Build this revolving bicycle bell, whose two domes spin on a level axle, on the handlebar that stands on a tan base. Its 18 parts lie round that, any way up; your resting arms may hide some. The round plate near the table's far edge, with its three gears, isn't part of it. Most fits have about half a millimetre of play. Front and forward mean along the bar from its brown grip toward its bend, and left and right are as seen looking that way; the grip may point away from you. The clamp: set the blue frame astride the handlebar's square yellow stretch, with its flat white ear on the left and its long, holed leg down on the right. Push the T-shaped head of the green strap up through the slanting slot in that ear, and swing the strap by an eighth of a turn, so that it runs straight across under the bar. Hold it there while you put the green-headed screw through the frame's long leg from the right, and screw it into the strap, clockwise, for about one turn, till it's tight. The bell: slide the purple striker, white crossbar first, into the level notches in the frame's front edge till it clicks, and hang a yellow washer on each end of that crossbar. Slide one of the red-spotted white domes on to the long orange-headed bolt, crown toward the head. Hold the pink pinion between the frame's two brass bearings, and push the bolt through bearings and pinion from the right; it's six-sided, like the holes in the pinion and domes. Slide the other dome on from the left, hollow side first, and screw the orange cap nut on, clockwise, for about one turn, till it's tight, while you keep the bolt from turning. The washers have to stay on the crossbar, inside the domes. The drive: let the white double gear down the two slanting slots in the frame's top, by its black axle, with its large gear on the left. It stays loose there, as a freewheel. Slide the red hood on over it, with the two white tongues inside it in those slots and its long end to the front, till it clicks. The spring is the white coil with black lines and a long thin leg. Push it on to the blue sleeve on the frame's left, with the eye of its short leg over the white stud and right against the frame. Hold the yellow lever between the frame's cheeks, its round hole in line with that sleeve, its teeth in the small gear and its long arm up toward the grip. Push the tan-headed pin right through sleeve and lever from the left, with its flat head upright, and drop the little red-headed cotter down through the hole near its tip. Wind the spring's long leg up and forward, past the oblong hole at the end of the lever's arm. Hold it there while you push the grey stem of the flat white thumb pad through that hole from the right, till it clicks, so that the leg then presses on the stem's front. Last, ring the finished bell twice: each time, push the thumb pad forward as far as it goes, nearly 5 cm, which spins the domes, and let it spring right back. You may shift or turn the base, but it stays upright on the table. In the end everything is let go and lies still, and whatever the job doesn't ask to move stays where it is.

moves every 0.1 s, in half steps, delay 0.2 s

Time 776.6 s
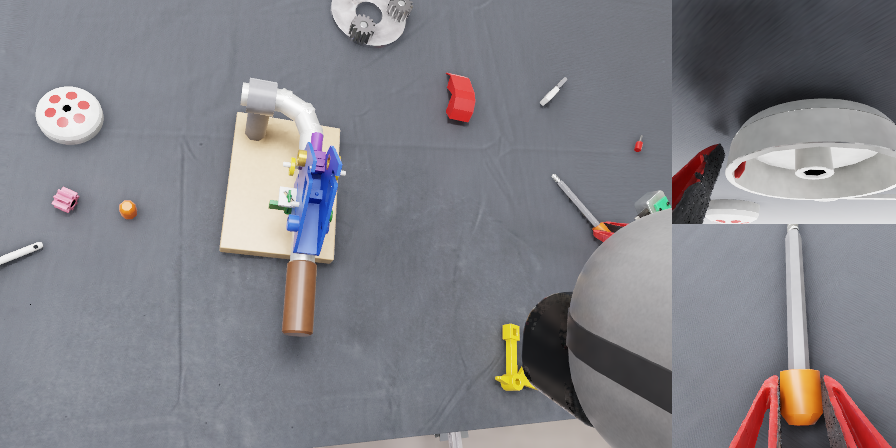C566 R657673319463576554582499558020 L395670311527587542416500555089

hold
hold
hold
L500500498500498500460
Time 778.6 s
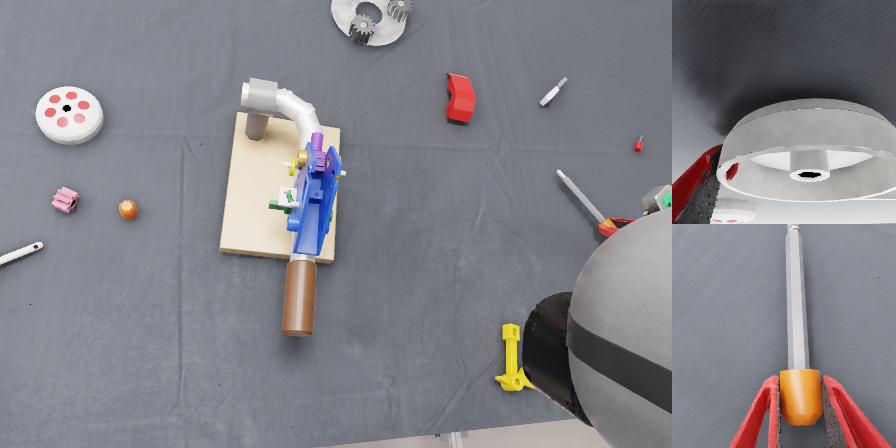C566 R656667319462576553581500558020 L395671312527586543416500554084

R508488503
R504494500
R502494500
R502494500
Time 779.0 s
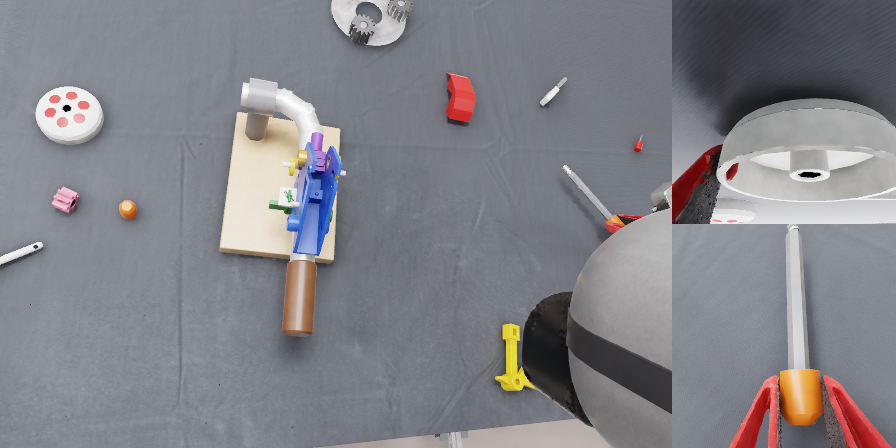C566 R656664319462576553581500558020 L395671312527586543416500554084

R504494500
R504496500
hold
hold
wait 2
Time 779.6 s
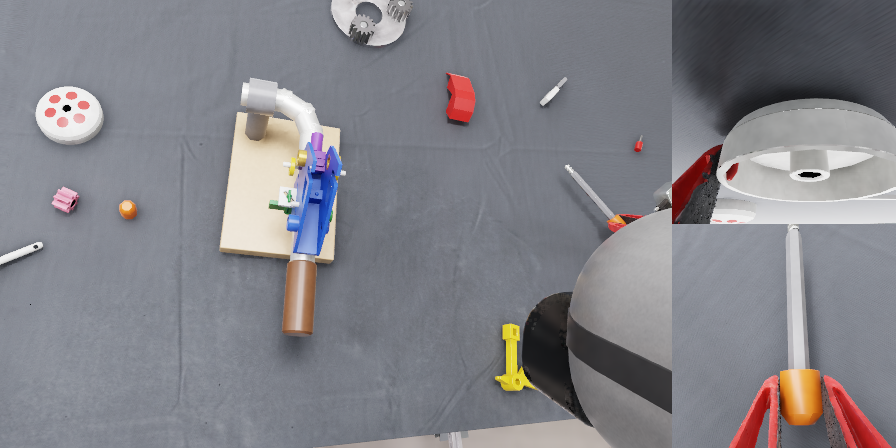C566 R657664319463576553582499558020 L395671312527586543416500554084

R481498509504494498490
R429486533510480497490
R357464566521462494490
R280428598535444493490
R227384612549432488490
R310410574534456495490
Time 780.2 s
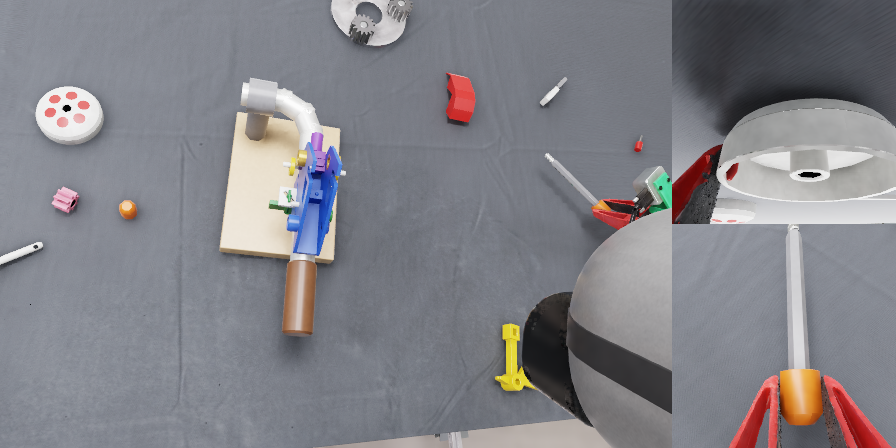C566 R638658328458573554568486572020 L395671312527586543415500553084

R299380565543454491490
R283338564562448477490
R318364543549456490490
R308346520551456492490
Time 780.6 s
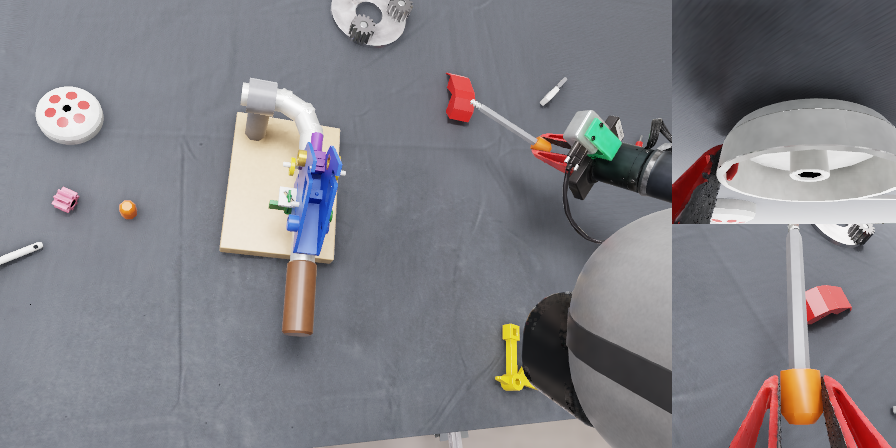C566 R602636344450563560538454580020 L395671312527586543415500553084

R323326511564462481490
R302292491573458485490
R330324469561464490490
R394390474538478495490
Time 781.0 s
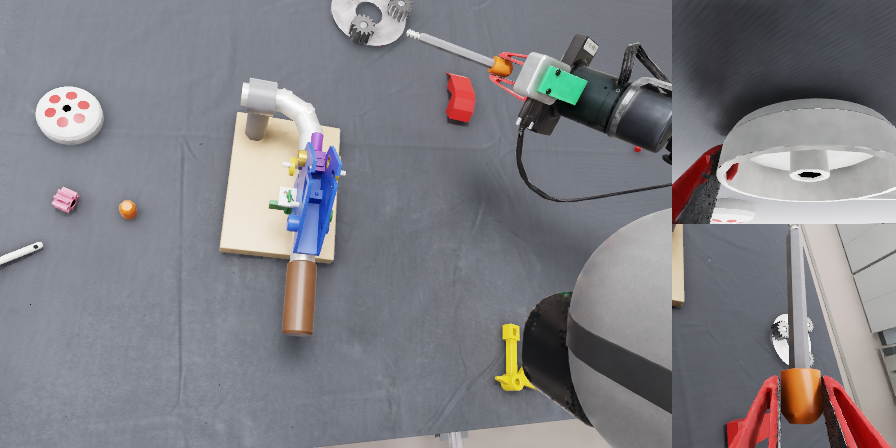C566 R569605346439544566512423562020 L395671312527586543415500553084

R449450486516488497490
R482484497506496498490
R494496500
R496500500
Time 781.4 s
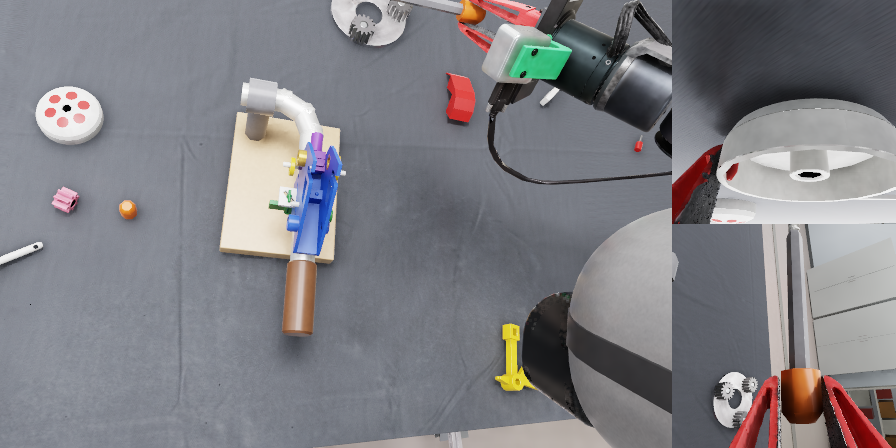C566 R556591343433535566504413550020 L395671312527586543415500553084

R496500500
R496498500
R496500500
R496500500
